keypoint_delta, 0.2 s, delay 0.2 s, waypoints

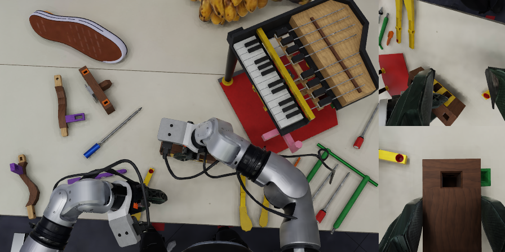R -27 879 237, -49 87 9, 18 0 98, 50. L -72 824 96, 62 78 0, -77 61 -17, 47. Camera 933, 0 95 31, 100 0 0

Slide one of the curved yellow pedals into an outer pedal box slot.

R500499500507501543492501459 L512500496416516538430562497
